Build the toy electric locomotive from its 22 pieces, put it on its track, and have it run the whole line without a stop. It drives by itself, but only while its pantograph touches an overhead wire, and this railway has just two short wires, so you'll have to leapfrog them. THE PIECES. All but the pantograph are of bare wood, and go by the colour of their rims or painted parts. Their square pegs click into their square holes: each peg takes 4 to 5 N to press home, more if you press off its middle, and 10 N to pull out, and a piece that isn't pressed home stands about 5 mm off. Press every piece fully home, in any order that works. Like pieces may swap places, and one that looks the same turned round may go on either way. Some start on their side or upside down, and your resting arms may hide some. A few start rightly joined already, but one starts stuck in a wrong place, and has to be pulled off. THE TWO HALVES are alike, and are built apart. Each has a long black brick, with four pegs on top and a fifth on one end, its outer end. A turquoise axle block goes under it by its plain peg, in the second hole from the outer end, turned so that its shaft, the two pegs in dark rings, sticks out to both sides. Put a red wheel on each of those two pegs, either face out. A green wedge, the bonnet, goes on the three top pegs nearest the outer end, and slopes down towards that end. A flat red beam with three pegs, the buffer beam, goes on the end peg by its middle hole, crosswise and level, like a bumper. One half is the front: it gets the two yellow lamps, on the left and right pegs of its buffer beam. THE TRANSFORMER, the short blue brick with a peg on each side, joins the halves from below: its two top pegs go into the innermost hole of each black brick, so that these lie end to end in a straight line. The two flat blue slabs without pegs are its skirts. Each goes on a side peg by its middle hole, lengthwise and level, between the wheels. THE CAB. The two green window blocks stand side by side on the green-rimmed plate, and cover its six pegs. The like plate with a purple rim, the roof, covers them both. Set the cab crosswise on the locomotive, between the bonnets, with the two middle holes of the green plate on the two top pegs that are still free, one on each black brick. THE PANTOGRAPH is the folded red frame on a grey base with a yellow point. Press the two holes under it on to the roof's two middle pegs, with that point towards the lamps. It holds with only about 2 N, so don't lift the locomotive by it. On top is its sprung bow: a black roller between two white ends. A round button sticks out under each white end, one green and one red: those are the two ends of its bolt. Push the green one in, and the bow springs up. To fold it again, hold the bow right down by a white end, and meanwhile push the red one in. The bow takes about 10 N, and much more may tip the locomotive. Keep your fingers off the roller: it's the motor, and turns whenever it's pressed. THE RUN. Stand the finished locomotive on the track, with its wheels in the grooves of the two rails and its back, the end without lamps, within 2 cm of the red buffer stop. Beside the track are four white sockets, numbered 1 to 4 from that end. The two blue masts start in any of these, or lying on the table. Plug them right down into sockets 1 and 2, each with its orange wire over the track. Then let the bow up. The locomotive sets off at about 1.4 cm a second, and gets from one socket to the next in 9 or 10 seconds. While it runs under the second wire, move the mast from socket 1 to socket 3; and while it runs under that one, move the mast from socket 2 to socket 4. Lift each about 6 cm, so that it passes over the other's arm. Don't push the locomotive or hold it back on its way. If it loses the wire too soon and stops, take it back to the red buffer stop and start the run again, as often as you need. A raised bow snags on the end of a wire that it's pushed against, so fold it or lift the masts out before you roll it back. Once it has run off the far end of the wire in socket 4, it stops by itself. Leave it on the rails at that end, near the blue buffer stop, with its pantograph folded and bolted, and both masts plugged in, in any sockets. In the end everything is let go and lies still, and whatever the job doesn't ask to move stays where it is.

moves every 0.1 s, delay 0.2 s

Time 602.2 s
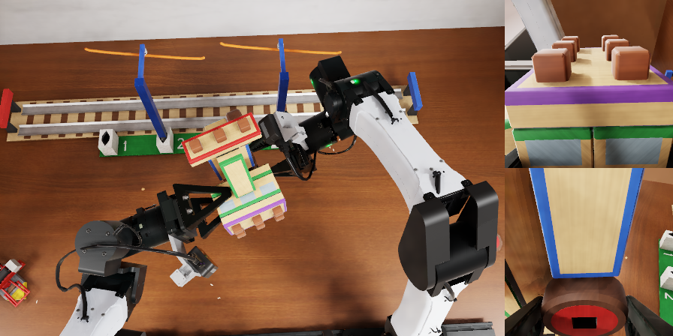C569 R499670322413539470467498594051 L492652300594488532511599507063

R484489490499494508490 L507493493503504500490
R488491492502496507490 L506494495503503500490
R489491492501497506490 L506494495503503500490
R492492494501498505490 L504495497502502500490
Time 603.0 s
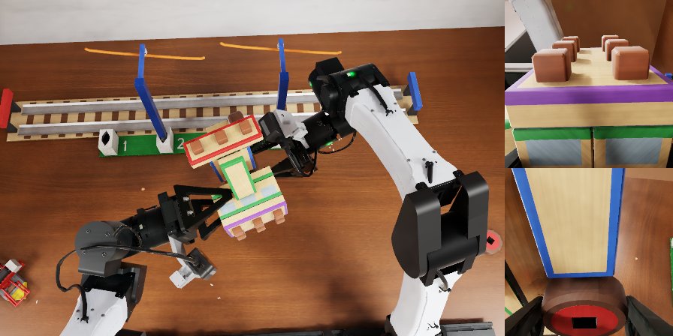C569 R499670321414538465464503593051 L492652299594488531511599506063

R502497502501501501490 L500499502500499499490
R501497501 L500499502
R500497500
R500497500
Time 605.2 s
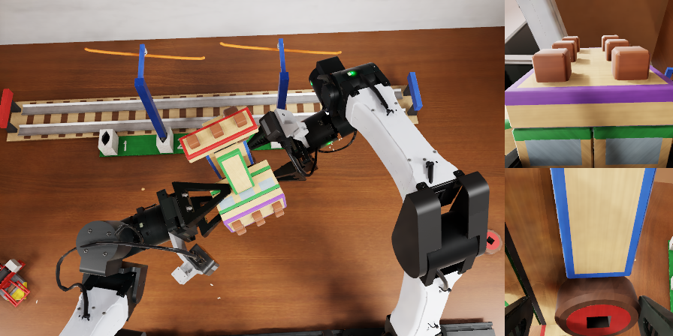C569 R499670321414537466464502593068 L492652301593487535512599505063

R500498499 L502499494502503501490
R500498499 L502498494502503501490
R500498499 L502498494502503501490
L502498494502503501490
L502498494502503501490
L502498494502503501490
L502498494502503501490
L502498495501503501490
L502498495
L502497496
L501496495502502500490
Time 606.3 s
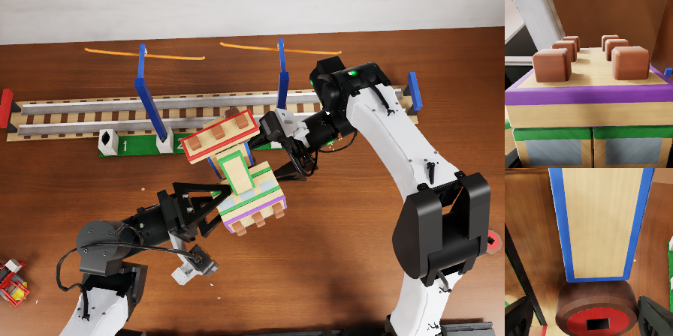C569 R500669321414537466464502593068 L492653301593487534511599505063

L501496495502502500490
R503500502500501500500 L502495497501502500490
R506499503500502501500 L502495498500502500490
R511496505500503503500 L502493501497502499490
R516493506500504504500 L503490503496502499490
R520492508500505504500 L503486507494501498490
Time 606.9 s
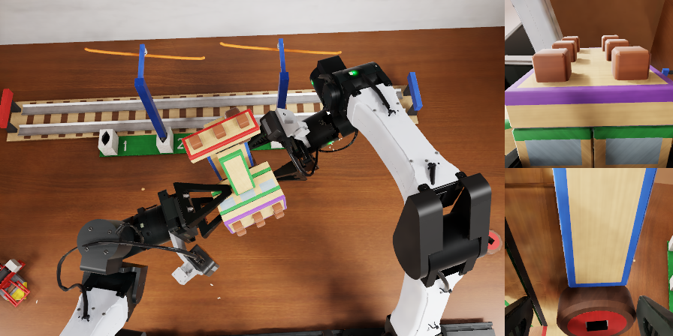C569 R500669321414537466464502593068 L492654301593489534511599503063

R522491509501506504500 L504480511493501497490
R523493509501507501500 L505472516491500495490
R523495507501507498500 L506471519487500495490
R527498505498508493500 L507472522482499494490
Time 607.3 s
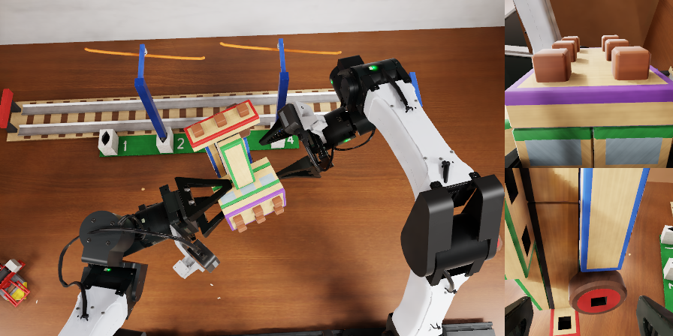C569 R507667323411536471471504595068 L492655304593492537511599493063

R531504504495510489500 L507472523480499493490
R538508504492513485500 L508469522480498493490
R542510503490516483500 L508468520480498493490
R545512500488517482500 L508467517480498492490
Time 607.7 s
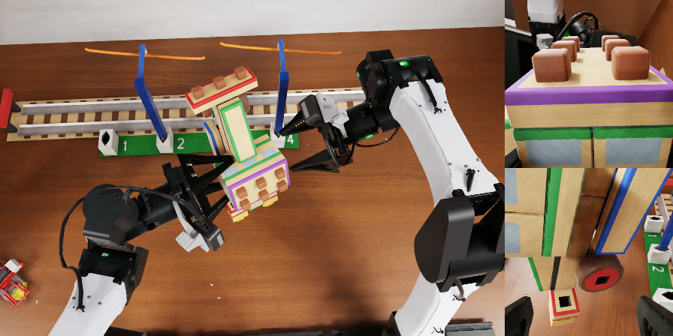C569 R516664326411540480480505598068 L493652311591498542515595471063

R545515498486518481500 L508467516481498492490
R545517496485518482500 L508468515480498491490
R545517494484519482500 L509469515480498490490
R544517492485520483500 L510469513481497490490
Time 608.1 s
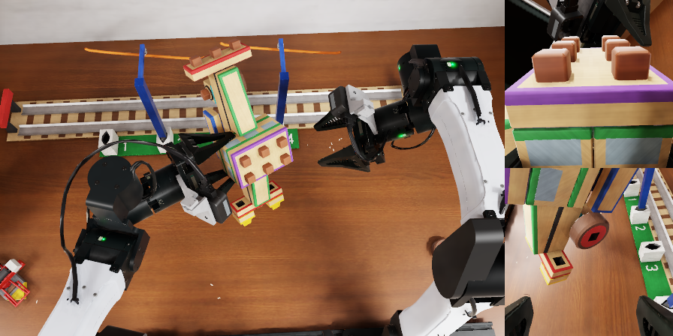C569 R530662327416553494500512599068 L494648318587507549522583449063

R544516491485520484500 L510469512481497489490
R543516489485520484500 L510469511481496489490
R543517489485521485500 L510469511481495488490
R542520487485521486500 L510469510481495488490
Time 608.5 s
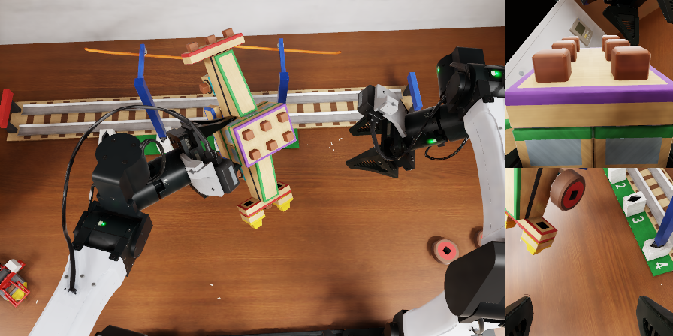C569 R544663326425566505524520595068 L495647324583516554531567433063

R542522486485522486500 L510469510481495487490
R542525486486522487500 L510469509481494487490
R542528485486522487500 L511469508481493486490
R541530485487523487500 L511469507482493486490
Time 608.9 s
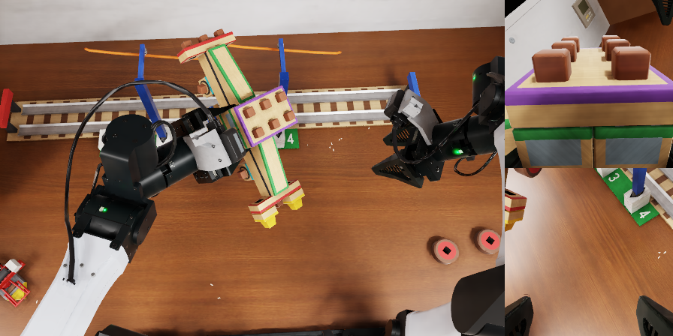C569 R556664322436576513547524585068 L496646328577525558543547423063

R540531484487523488500 L511469507482492486490
R540531482486523488500 L510470506482491486490
R540532480487523489500 L510470505483491486490
R538533479487524489500 L510470504483490486490
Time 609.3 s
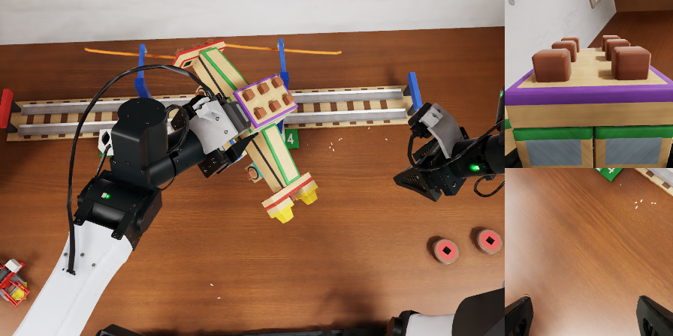C569 R569669318450584521568524569068 L497645331571535561555526421063

R537532477487524490500 L510470504483489485490
R536531476488524490500 L510470503484488485490
R536531475488524490500 L509471503484487485490
R535530473488524490500 L508472502485487486490
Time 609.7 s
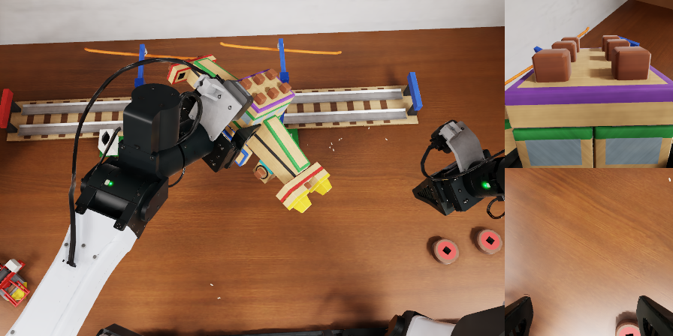C569 R580676312464590524585521548068 L497644333563545563568507427063

R534530472488524491500 L508472501485486486490
R532529471489525491500 L508476501486487486490
R531529470489525491500 L509480501487487487490
R528527470489523492500 L509494502486488490490
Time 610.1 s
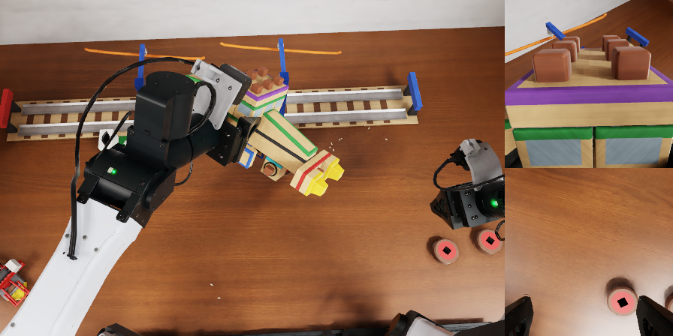C569 R590681305480595526596514524068 L496643333554555563580491440063

R526526471490522492500 L510507503484488492490
R521524474491518494500 L510518503482489494490
R517522476491516495500 L510523502482489496490
R512518482492511497500 L511512502488492495490
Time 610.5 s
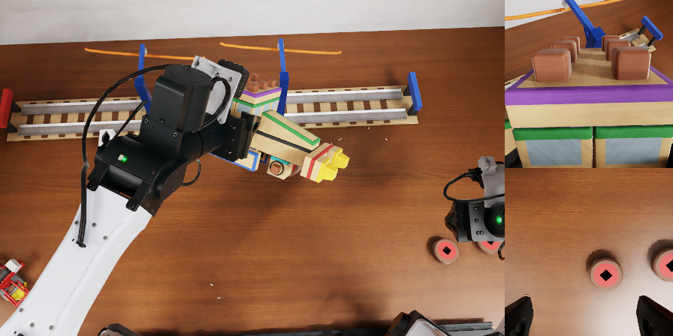C569 R598686298493597524600507501068 L496649333545566560587481455063

R509517485493508497500 L511510501489493495490
R508516487494507498500 L510513500489493496490
R507515488494506498500 L510513499489494496490
R505514490495504499500 L510519497487494498490
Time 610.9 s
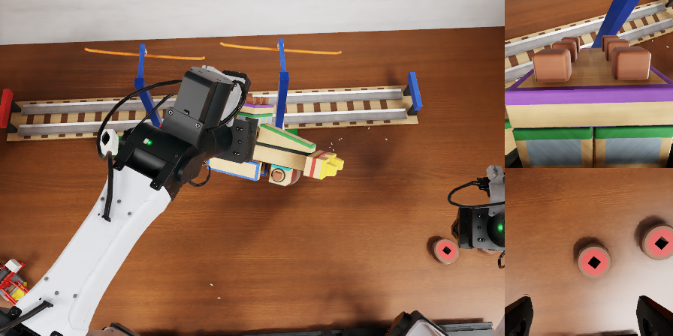C569 R601688294499598521599503490068 L495660333535578552592479468063

R504513492495503500500 L509523495486493499490
R503513492495502500500 L509518496488494498490
R503513492495502500500 L508520495488493499490
R503513492495501500500 L506523492487492501490
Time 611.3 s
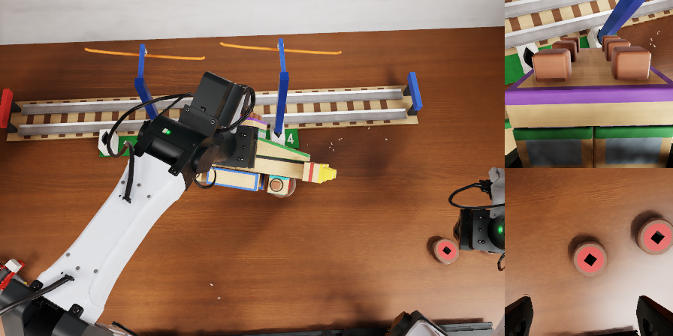C569 R602688293501598521599502487068 L494671332527587541596482477063

R503513493495501500500 L507519493488493500490
R502513493495501500500 L506523491487492502490
R502513493495501500500 L504526489486491503490
R502513493495501500500 L505519491489492502490
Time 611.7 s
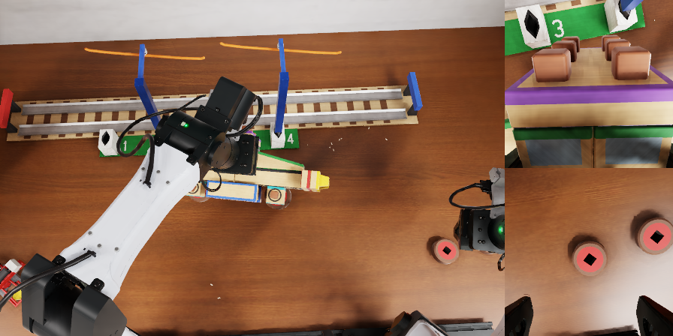C569 R602688293501598521599502487068 L492681329518594530598486485063

R502512493495501500500 L503520490489491503490
R502513493495501500500 L501522487488490504490
R502510494496501500500 L500524485486491505490
R502510495496501501500 L500524486487491505490
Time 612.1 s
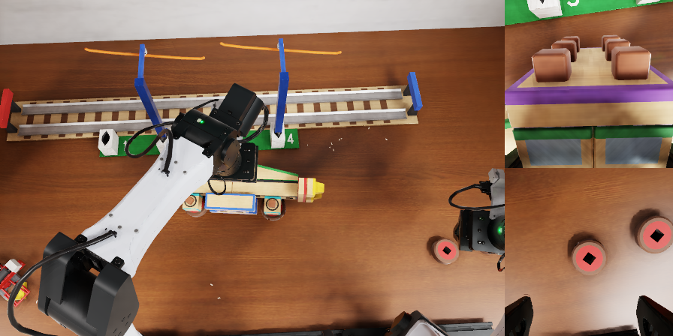C569 R602689293502598520599501487068 L490690326508598520600493493063

R502509495497501501500 L502520489491493503490
R502509495497501501500 L505516492494494501490
R501509496497501501500 L505512493495495500490
R501509496497500501500 L505516492495496499490
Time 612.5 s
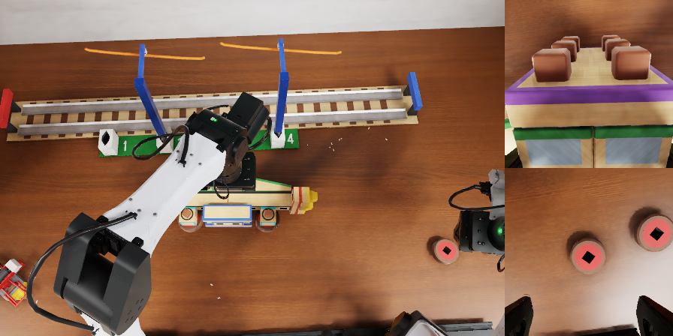C569 R602689292502598520599501486068 L488697324499600510600501499063

R501509496497500501500 L504518491495496499490
R501509496497500501500 L504519489494497499490
R501509496497500501500 L503518487493497500490
R501509496497500501500 L503518488493497500490
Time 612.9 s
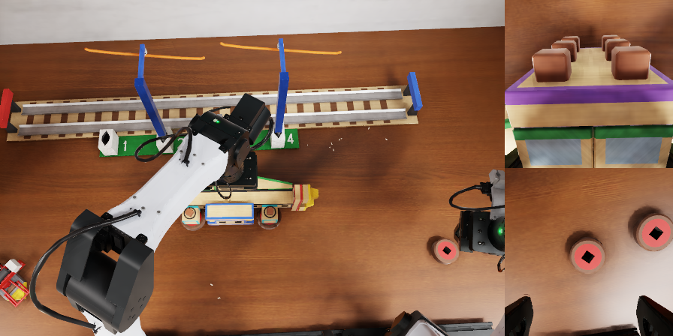C569 R602689292502598520599501486068 L489699325499599511600501500063

R500508497497500500500 L504517489494497499490
R501506498 L503517488494497499490
R501504498 L503516488494498499490
R500503499 L503513487494498499490
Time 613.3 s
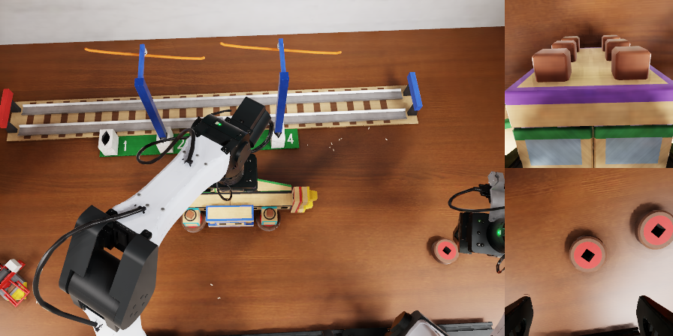C569 R602690291502598518599501486068 L489702325499599511600501501063

R500503499 L503511488494498499490
R500502500 L503509488494498499490
R500502500 L503509489494498499490
R500502500 L504509489494498499490
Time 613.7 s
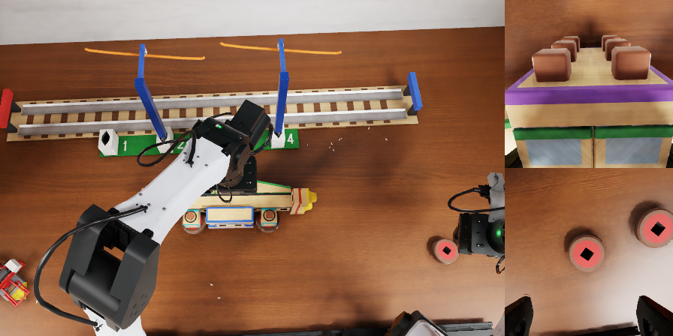C569 R603691291502598518599501485068 L489704324498599511600502501063

R500502500 L503509489494498499490
R500502500 L504509489494498499490
R500502500 L504508489494498499490
L504508489494498499490
L504508489494498499490
L504508489494498499490
L504508489494498499490
L503507490495498499490
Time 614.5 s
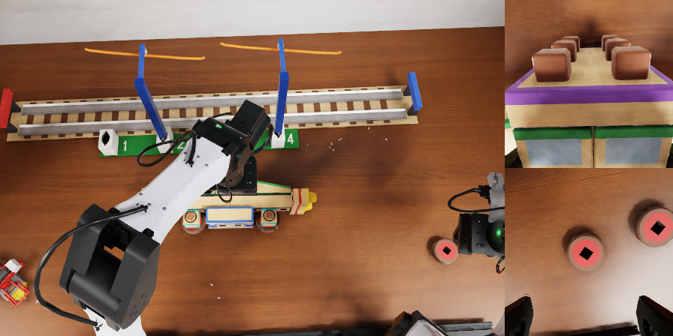C569 R603691291502599517599501485068 L489704324498599510600502501063

L503504492496498498490
L502503494497499499490
L501503494
L501503495
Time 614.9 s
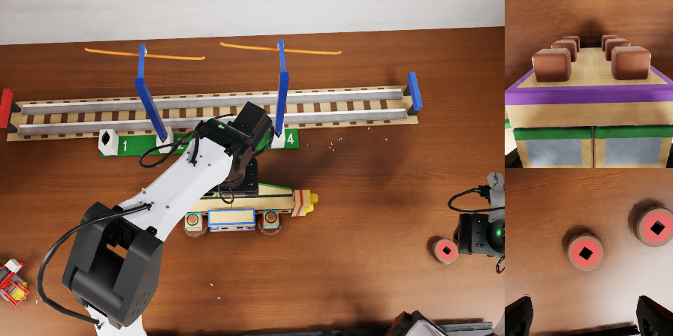C569 R603691291502599517599501485068 L489705323499600508600501502063

L501502495
L501502496
L501502496
L501502496
L501502496
L501502496
L501502496
L500502497
L500502497
L500502497
L500502497
L500502497
L500502497
L500502497
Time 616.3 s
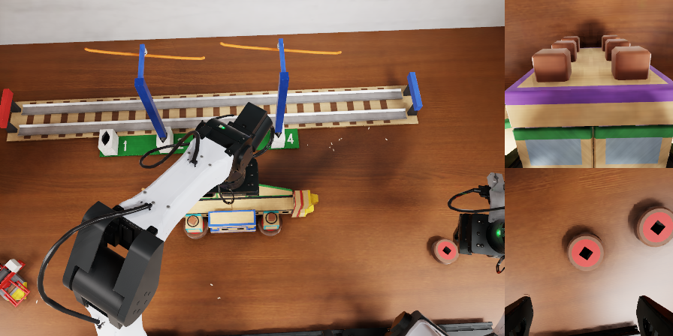C569 R603691291502599517599501485068 L490706323499600507600501503063

L500501498
hold
hold
R500501500499499500500 L500501499500500500514
R500502500 L500501499500500500507
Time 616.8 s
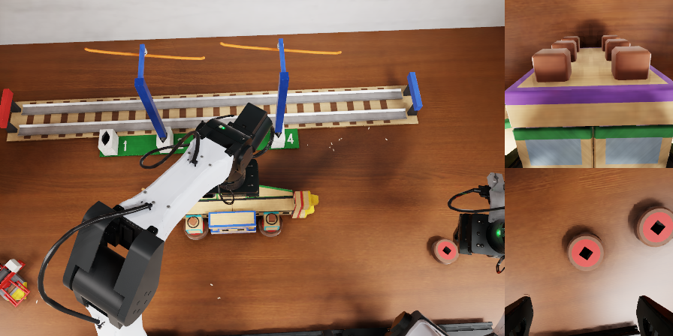C569 R603691291502599517599501485068 L490706322499600507600501503063

R500505500498496500500 L500498499500500500505
R500506500498494499500 L499495498501500500500
R500509500497491499500 L500488499502500499500
R500511501496489499500 L500482499504500498500
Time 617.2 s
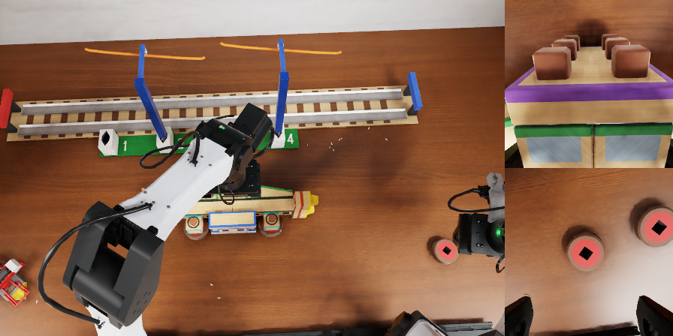C569 R603692291501599516599501486068 L490706322499600506600501503070

R500515501494485499500 L501472500507500496500
R499518500493481498500 L501465500508500495500
R499519499493479498500 L501466499505500498500
R499520499493478498500 L502469500502500500500
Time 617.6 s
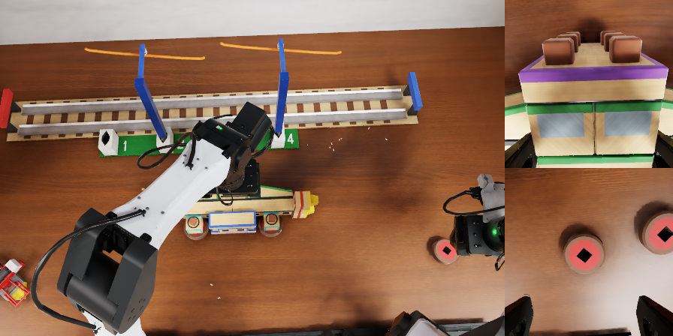C569 R603697292500599512600501496068 L490701321500600509600499502070

R499518499493480499500 L501473506500499500500
R498516498493481499500 L498476509499497500500
R499517498495485499500 L488483510500494499500
R499520499497488499500 L478490512501491499500
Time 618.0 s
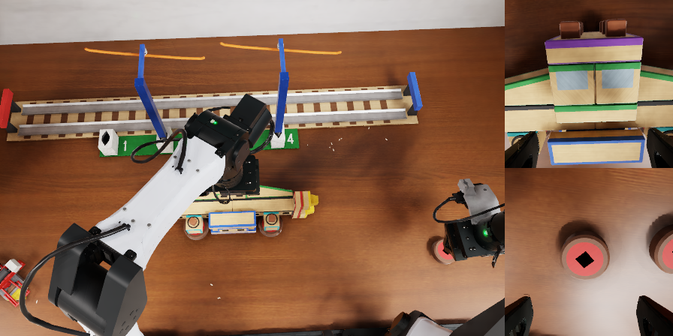C569 R603703292499600504599501515068 L489692319500600508600500502070

R499519498498492499500 L465492511503488499500
R498515498498494500500 L458488510505486498500
R498510499499496500500 L462487505505488498500
R499505500499497500500 L463487503505488498500
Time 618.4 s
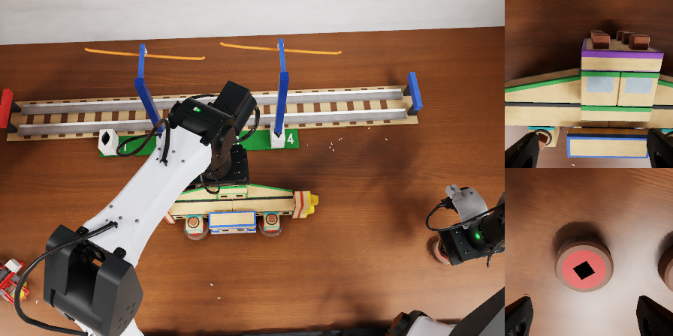C569 R603710292499600502597500524068 L482688322500600507599499510070

R498502500 L465492501505489498500
L466494500504489499500
L475495500503492499500
L480495499503493499500
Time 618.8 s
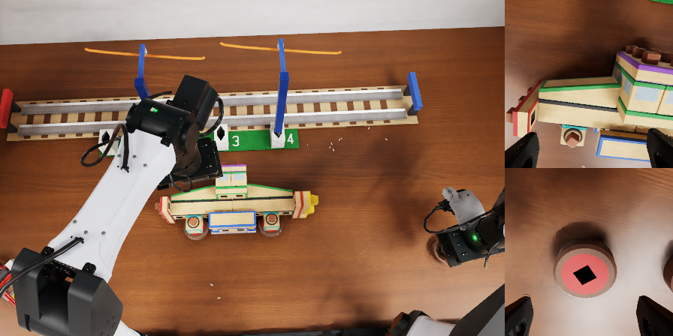C569 R603711291499600501597501526068 L471685323501599512597496523070

L481497498503493499500
L481497498503493499500
L483497499503494500500
L486497499503495500500
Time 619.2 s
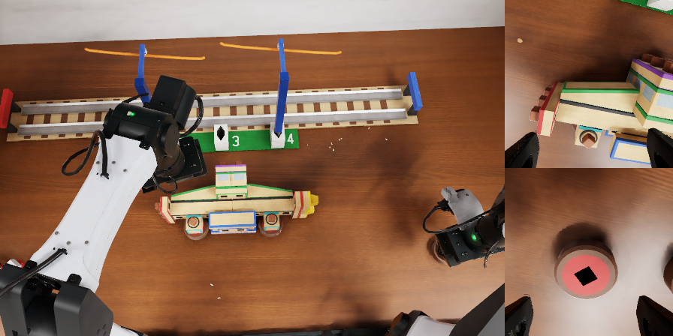C569 R603711292499600501596501527068 L465683322501599514595495529070

L489498500502496500500
L489498500502496500500
L488498499502496500500
L487498498502495499500
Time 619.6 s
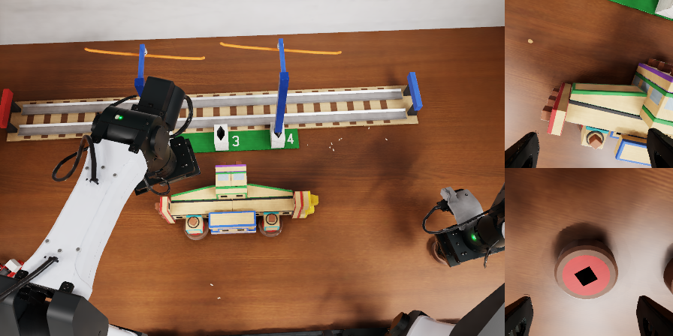C569 R603712292499600501596501527068 L462683322501599515594494533070

L488498499502496499500
L491499500502497500500
L494500500
L495500500
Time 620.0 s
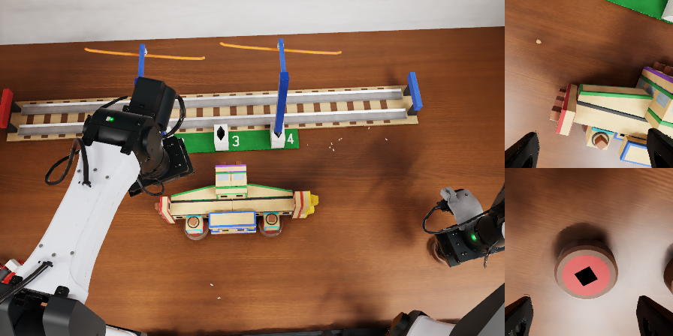C569 R603712292499600501596501527068 L459682322500599516593494535070

L495500500
L495500500
L495500500
L495500500
L495500500
L496499500
L498499500
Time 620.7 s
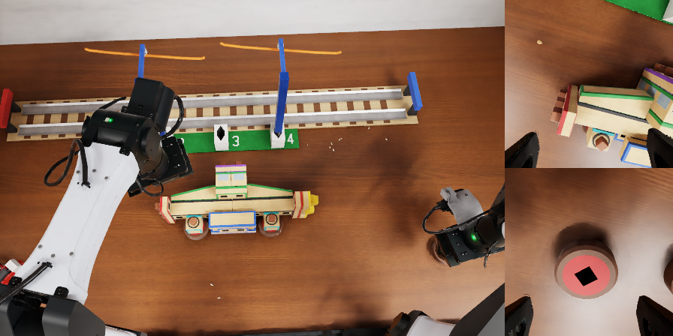C569 R603712292499600501596501527068 L459682322500599516593494536070

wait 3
R500503500
R501505500
R500511500
R500515500
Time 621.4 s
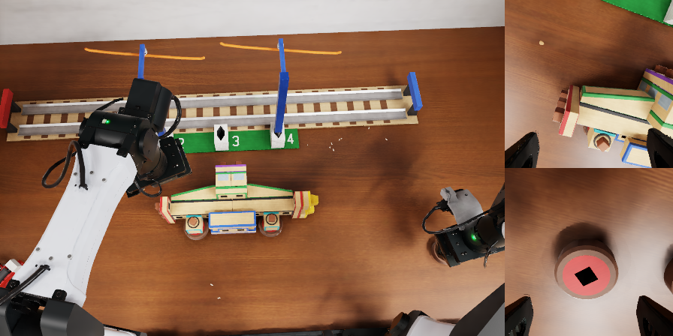C569 R603712292499600500596501527068 L458682322500599517593493536070

R500517499
R499515499
R500512499
R500510499
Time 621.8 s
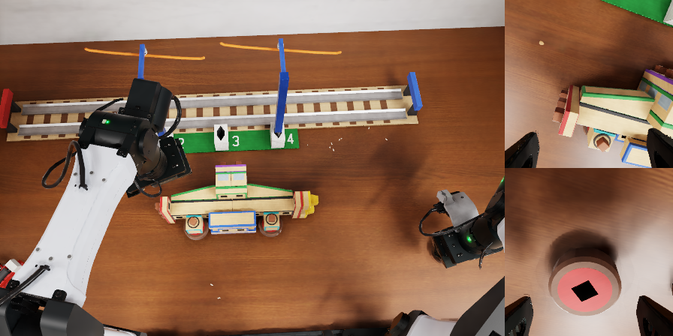C569 R603716292499600501596501527068 L458682322500599517593493536070

R500507499
R500507499
R500508500
R500509500
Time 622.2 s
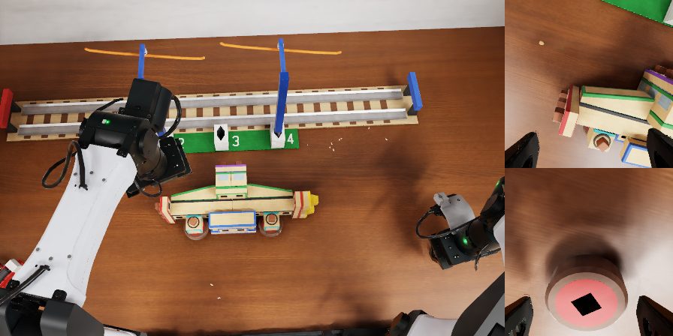C569 R603719292499600500596501527068 L458682322500599517593493537070

R500507499
R500504499
hold
hold
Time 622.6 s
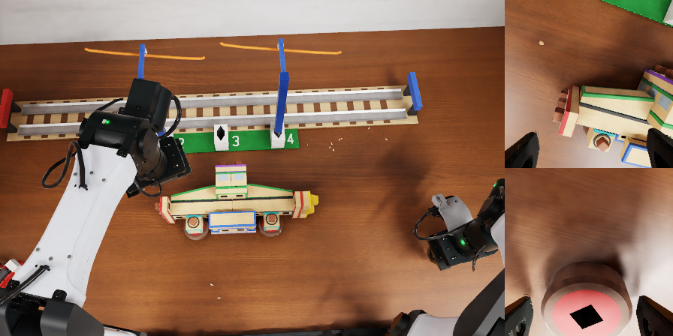C569 R603722291499600500596501527068 L458682322500599517593493537070

hold
R501501500501500500460
R501501500501500500460
R501500500501500500460
R501500500500500500460
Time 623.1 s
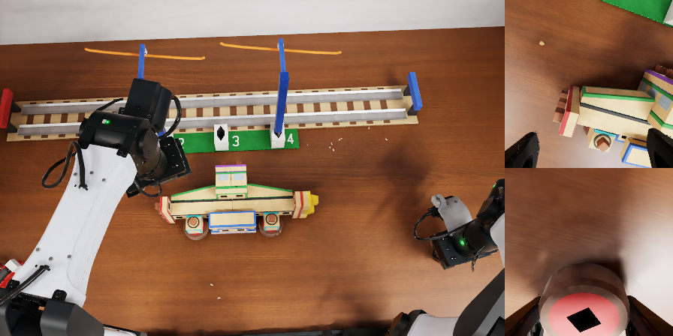C569 R603722291499600500596501528051 L458682322500598517593493537070

R501500500500500500460
R501500500
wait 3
R501496500501500500490
R500493500502500499490
R500487500503500498490
R500481501505500497490
R500473501504500498490
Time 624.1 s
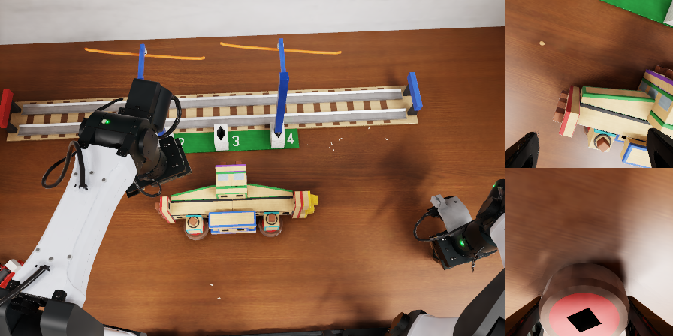C569 R603722291499600500596501528051 L458682322500598517593494537070

R501469502502500499490
R500468513501498500490
R501467525503497498490
R492471533504494498490
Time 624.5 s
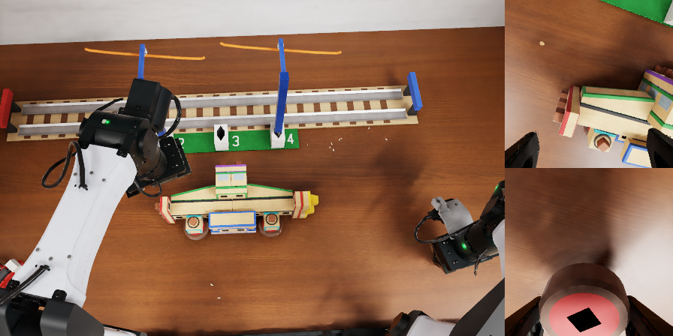C569 R600717289497600498596503528051 L458682322500598517593494537070

R483476536503493499490
R486483529502496499490
R483482528502497499490
R478481528502496499490
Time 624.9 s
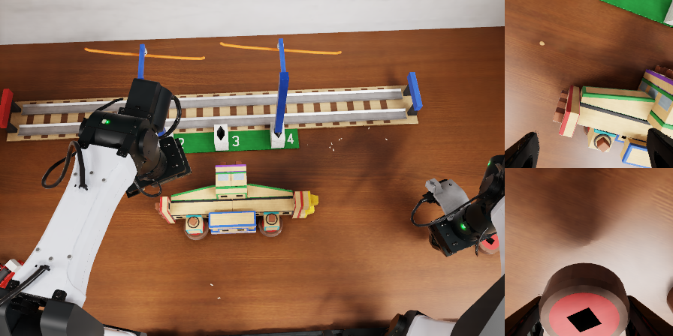C569 R597709297498600499592502538051 L458682322500598517593494537070

R473479533503494499490
R471479532503495499490
R469479529502495499490
R467479527502495500490
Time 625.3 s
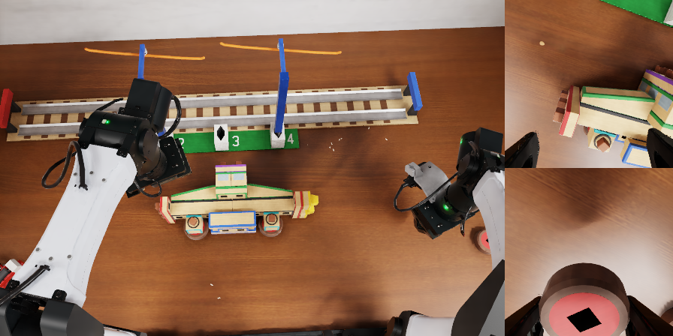C569 R588706305498600498588502548051 L458682322500598517593494537070

R478483521503498500490
R476484519503499500490
R470483517502497500490
R462480520503495500490
